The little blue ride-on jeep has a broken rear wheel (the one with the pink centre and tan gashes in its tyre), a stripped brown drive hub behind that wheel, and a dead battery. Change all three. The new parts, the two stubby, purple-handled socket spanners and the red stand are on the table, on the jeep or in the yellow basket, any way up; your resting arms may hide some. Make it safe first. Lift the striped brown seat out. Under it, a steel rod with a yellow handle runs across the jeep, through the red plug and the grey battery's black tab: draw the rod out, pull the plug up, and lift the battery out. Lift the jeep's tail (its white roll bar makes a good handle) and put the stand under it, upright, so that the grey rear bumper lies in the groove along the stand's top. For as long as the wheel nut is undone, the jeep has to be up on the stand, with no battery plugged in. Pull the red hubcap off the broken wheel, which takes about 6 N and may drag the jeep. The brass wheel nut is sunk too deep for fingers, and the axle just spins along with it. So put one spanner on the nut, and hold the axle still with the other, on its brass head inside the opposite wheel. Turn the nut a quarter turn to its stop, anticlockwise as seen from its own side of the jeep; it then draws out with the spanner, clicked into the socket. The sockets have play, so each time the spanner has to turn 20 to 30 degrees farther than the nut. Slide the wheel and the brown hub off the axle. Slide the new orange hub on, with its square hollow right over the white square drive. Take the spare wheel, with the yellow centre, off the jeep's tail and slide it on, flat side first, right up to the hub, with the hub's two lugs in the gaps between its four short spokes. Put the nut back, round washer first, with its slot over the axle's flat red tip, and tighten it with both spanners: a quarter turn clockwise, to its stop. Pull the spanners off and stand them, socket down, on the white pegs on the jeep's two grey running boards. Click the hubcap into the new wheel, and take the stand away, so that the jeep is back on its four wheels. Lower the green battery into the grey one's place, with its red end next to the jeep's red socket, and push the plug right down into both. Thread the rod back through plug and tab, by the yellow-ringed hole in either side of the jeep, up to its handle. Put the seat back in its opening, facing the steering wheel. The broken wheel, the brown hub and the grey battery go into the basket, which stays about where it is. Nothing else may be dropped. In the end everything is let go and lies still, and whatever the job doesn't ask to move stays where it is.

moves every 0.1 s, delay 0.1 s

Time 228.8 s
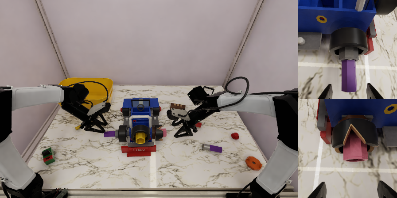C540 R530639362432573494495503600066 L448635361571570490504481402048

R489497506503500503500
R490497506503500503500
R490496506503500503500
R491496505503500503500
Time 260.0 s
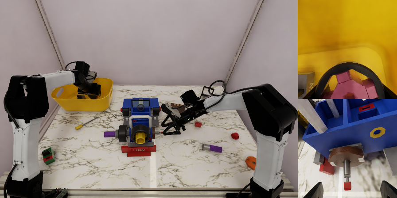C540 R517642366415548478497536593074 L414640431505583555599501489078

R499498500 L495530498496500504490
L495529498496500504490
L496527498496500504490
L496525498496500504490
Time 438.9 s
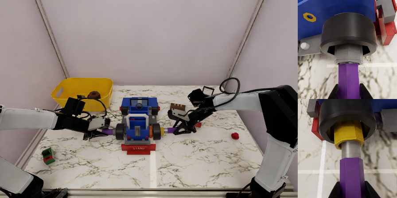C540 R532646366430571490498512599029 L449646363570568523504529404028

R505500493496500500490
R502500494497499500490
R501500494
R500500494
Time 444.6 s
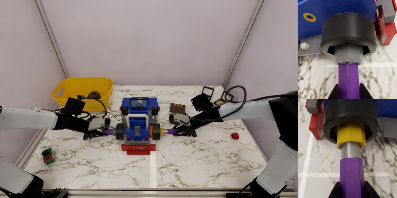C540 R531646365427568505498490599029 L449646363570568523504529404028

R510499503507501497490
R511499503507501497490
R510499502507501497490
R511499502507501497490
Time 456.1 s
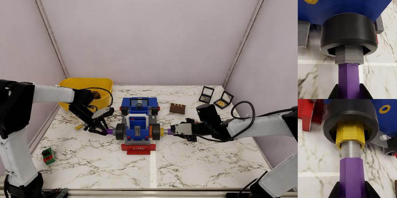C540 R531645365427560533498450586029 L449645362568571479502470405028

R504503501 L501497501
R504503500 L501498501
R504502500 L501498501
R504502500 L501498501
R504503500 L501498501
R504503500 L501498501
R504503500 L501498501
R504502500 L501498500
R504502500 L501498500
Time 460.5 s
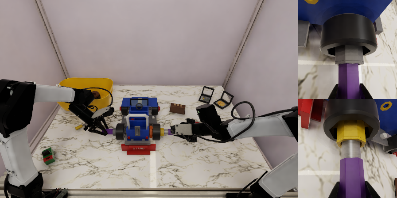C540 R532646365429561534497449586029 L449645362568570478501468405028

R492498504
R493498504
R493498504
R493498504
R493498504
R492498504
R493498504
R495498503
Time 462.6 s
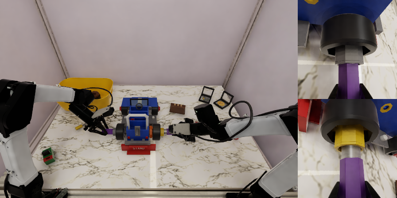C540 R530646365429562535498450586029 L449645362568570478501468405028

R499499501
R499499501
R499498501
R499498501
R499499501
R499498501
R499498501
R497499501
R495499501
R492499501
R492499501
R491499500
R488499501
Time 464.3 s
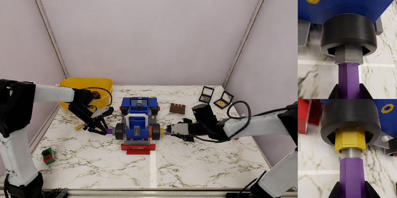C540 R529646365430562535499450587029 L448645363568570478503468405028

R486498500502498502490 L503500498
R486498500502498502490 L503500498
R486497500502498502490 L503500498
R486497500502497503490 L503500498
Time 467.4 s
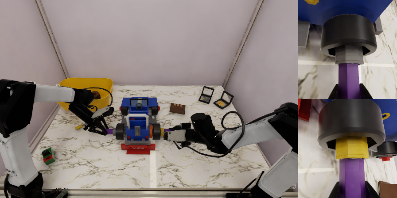C540 R527646366433551554501428569029 L449645362568569478502468405028

R500495496510497501490
R500495496508497501490
R500496496506497501490
R500496496505497501490
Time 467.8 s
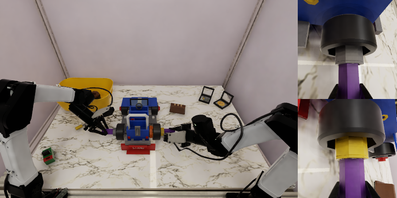C540 R527646366433548556501424565029 L449645362568569478502468405028

R500496495505497501490
R500496495505497501490
R500496495504497501490
R500496495504497501490
R500496495504497501490
R500496495504497501490
R500496495504497501490
R500496495504497501490
R499496495504497501490
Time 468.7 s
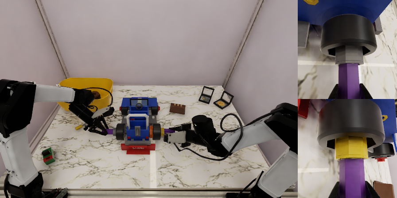C540 R527646366433547557500423564029 L449645362568569477501468405028

R499497496503498501490
R499497497 L499500502
R499497497 L499501502
R498497497 L499501502
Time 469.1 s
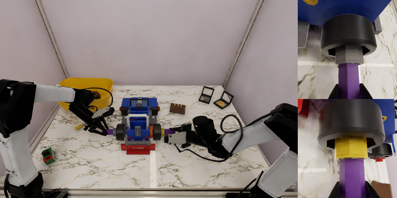C540 R527646366433546558500422563029 L449645362569569477501467405028

R498497497 L499501502
R498497497 L499501502
R498497497 L499501502
R498497497 L499501502
R498497497 L499500502
R499497497 L499501502
R498498497 L499501502
R497498498497498500490 L499501502
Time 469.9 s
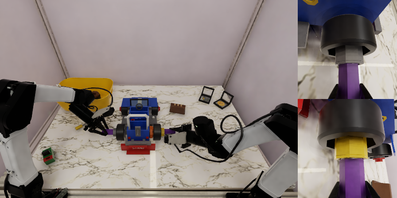C540 R527646366433546558500422562029 L449645362569569477501467406027

R495498498495499499490 L499501502
R494498499493499499490 L499501502
R492498499492499498490 L499501502
R492497499492499498490 L499500502
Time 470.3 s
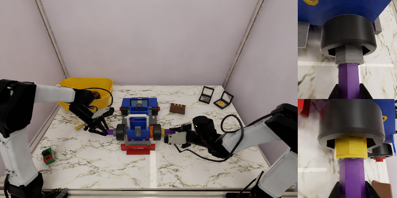C540 R527646366433548557499423563029 L449645362569569477501467405027

R492497499492499499490 L499500502
R493497499494499500490 L499500502
R494498499494500500490 L499500502
R494498499495500501490
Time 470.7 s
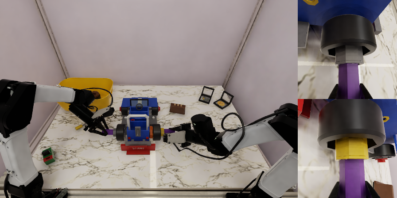C540 R527646366434550556498424565029 L449645362569569477501467405027

R494498499495499501490
R494497499496499501490
R494497499496499501490
R494497499496499501490
R494497499496499501490
R494497499496499501490
R494497499496499501490
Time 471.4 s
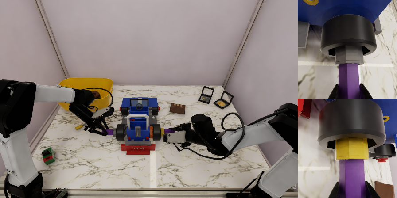C540 R527646366434550556498425566029 L449645362569569477501467405027

R494497499496499501490
R494497499497499501490
R495497500
R495497500
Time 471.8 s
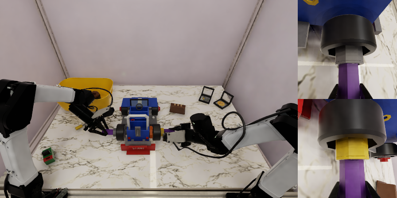C540 R526646366435553554498427568029 L449645362569569477501467405027

R495497500
R495497500
R495497500
R495497500
R497497500495499500490 L501500501506499500490
R499498500490500499490 L501501500512499500490
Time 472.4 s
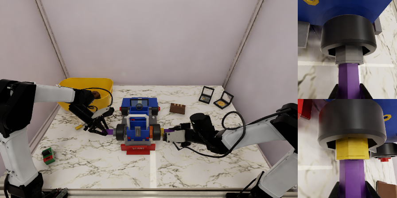C540 R526646366435553554498428569029 L449645362569569477501468405027

R500498499485500499490 L501501500517499500490
R501499498482500499490 L503501498519499499490
R503500498480500500490 L504501497519500499490
R504500498479500500490 L505501497519500499490
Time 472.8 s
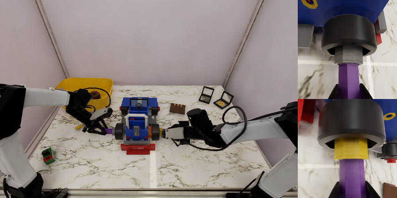C540 R525646366436562545496439579029 L448645363568573493503487401027

R504500498478501500490 L506501497520501499490
R504501498478501501490 L506502497520501499490
R504503498477501501490 L505504498520501500490
R503505498477501501490 L505505499520501501490
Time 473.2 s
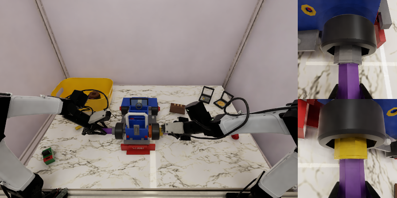C540 R525645365437570532496455589029 L448644362568572508504508400027

R503504499477501501490 L505505500521501501490
R503503501477501501490 L505504501522501500490
R503502502477501501490 L505502502523501500490
R503502501477501501490 L505502502523501500490
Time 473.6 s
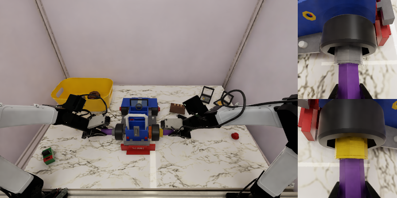C540 R525646364438577516495476597029 L448644362568570522503527404027

R504501501478502501490 L505502502523501500490
R503501501478502501490 L505502502524501500490
R504501502478502502490 L505502502524501500490
R503501502477502502490 L505501503525501501490
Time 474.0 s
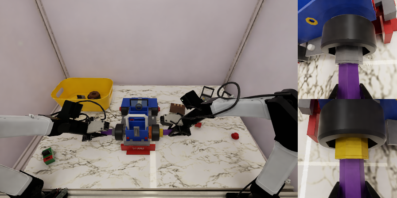C540 R525646364439579500495496600029 L448644361568565535503545411027

R503500502477502502490 L505501503525501501490
R502499501477502503490 L504499505527500501490
R502499499475503503490 L503499508529499502490
R501499498473504504490 L503499508529499502490
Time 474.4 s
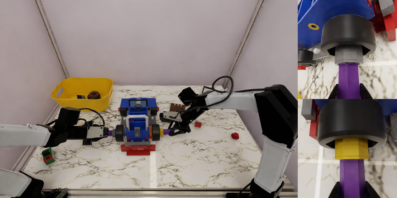C540 R526646364441580488494510599029 L448645360568559543503557418028

R501499497474504504490 L503498508526499503490
R502500497476504504490 L503498507523499503490
R503500498480503503474 L503499507519499502490
R504501499483503502475 L503499507517499501490
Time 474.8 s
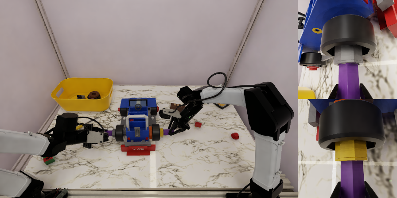C540 R525646364440576474495528596026 L448645360568551553503570429028

R503501498484504502475 L503499507516499502490
R503501496484505503490 L502499506515499502490
R503501495485506503490 L501499506514499503490
R502501494485506503490 L501499506513499503490
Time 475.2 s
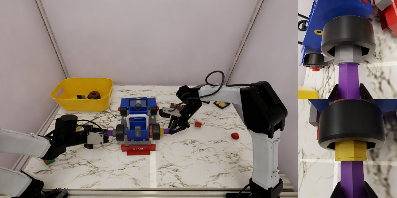C540 R526646365441576471493531595026 L449645361569547555504573432028

R502501494485506503490 L501499505512499504490
R502501494485506503490 L501499505511499504490
R502501494485506503490 L501499505511499504490
R502501494485506503490 L501499506511498504490
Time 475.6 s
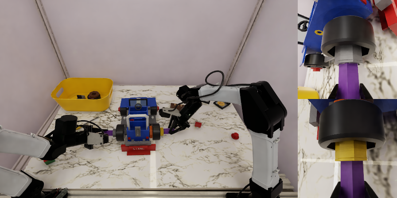C540 R526646365442576471493531595026 L449645361569547555504574432028

R502501494485506503490 L501499506511499504490
R502501494485506503490 L501499506511499504490
R502501494486506503490 L501499506511498504490
R502501494486506503490 L501499506511499504490
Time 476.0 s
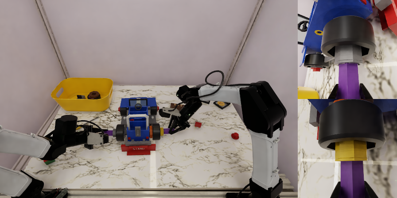C540 R526646365442576471493531595026 L449645361569547555504574432028

R502501494486506503490 L501499506511499504490
R502501494486506503490 L501499506511498504490
R502501494486506503490 L501499506511498504490
R500501495482504502490 L501499506511499504490
R497501496480501501490 L501499506511498504490
R496501495477500501490 L501499506511499504490
R496501495477501500490 L500500506512499504490
R497501493478502500490 L500500506512499504490
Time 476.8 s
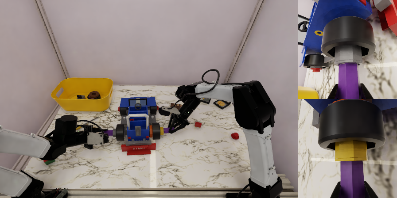C540 R526646366443572460492544589026 L449645361569547555505573432029

R498501492479502500490 L501500506512499505490
R498501491481503501490 L500500505512499505490
R498502491483502501490 L500500505512499505490
R498501491486503501490 L500500505512499505490
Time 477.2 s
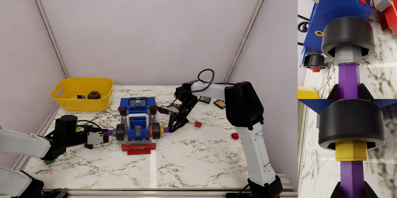C540 R526646366444567452493554584026 L449644361569547555505573432029

R498501491487503501490 L500500505512499505490
R498501491489503501490 L500500505512499505490
R497502492490503502490 L500499506511499504490
R497502492490503502490 L500499506510499504490
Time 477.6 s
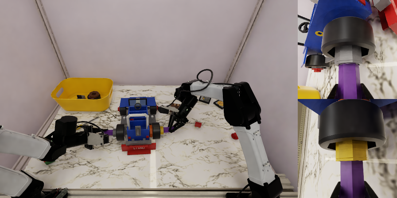C540 R526646366444566450493556582026 L449644361568545557504575435030

R497502492490503502490 L500499505508500504490
R497502492491502502490 L500499505507499504490
R497502492491502502490 L500500505507500503490
R497502492491502502490 L500499505507500503490
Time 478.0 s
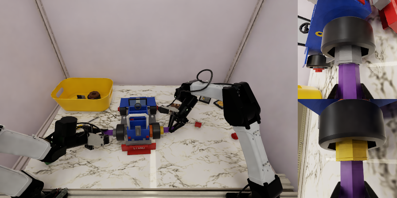C540 R526646366444566450494557582026 L449644361568545558504576435029

R497502492492502502490 L500499505507500503490
R497502492492502502490 L500499505507500503490
R497502492492502502490 L500499505507500503490
R497502492492502502490 L500499505506500503490
R497502492492502502490 L500499505506499503490
R497502492492502502490 L500499505506500503490
R498502494497502502490 L500500503503502500490
R498502495502502502490 L500500501500505497490
R498502495507502503490 L500500500496506496490
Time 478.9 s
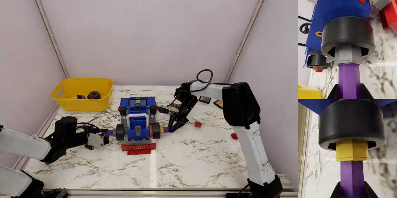C540 R526646366443565450494557582026 L449644361569545558504576436029

R498502495511502503490 L500500500493506496490
R499501497514500501490 L501500499489505496490
R499501499517498500490 L502500498487504496490
R500501500517497500490 L502500498487502496490
